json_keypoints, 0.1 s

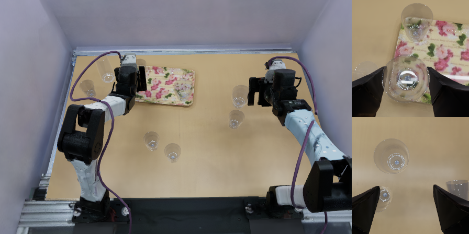R 383 -285 172, 80 4 -60, 4 -100 0, 82. L 518 212 104, 91 4 -42, 5 -100 0, 62. Camera -160 36 972, 49 0 -87, -2 -100 -1
{"right": {"points": [287.0, -289.5, 244.2, 380.6, -234.1, 172.1, 384.8, -336.4, 171.7]}, "left": {"points": [408.9, 207.5, 154.3, 519.4, 171.4, 103.7, 515.7, 253.5, 103.6]}}

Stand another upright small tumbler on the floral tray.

{"right": {"points": [274.1, -267.1, 221.9, 369.7, -203.3, 159.7, 381.9, -305.7, 159.0]}, "left": {"points": [408.1, 208.5, 131.2, 519.0, 177.8, 82.0, 515.7, 248.8, 81.6]}}
